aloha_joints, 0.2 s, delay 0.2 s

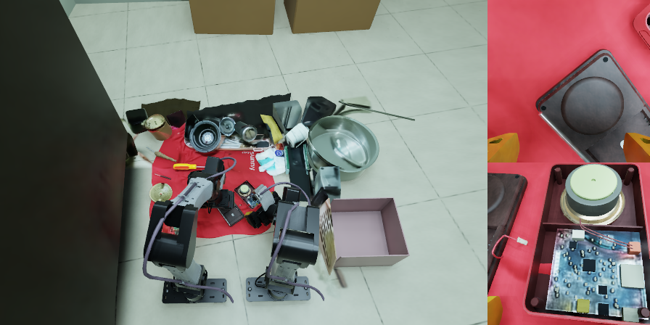R joints -12 91 20 14 -40 -42, 287 -80 15, 54 55 -63, 69 -72 -4, 86. L joints -12 91 50 -38 4 -9, 289 60 46, 18 -10 -98, -7 -99 9, 63. Camera -152 -36 997, 54 0 -84, -2 -100 -2
[-0.203, 1.584, 0.875, -0.662, 0.072, -0.152, 0.67, -0.214, 1.594, 0.348, 0.240, -0.707, -0.741, 0.91]

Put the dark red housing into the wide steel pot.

[-0.207, 1.688, 1.047, -0.804, 0.024, -0.500, 0.84, -0.112, 1.550, 0.461, 0.039, -0.524, -0.707, 0.92]
